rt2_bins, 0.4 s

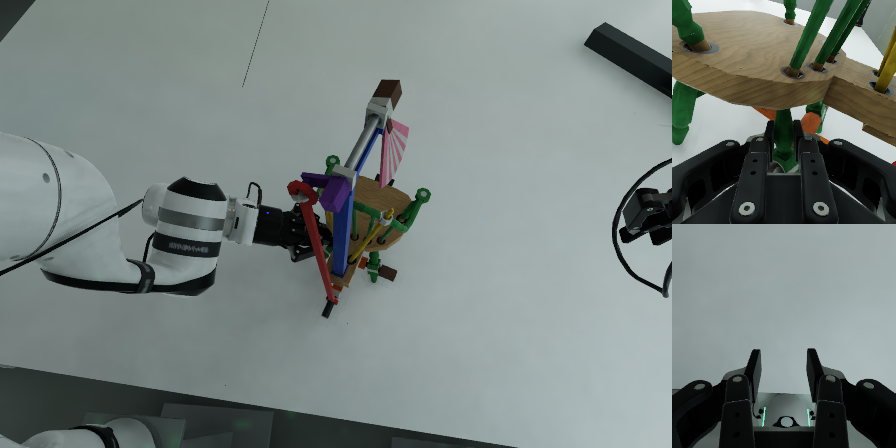R 407 -383 310, 0 0 -100, 5 -100 0, 39. L 447 51 77, 11 -92 -37, -96 -20 21, 21. Camera 140 8 756, 45 5 -89, 14 -99 1

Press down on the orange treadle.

0 128 128 128 128 128 128 140 128 127 128 131 121 145 255
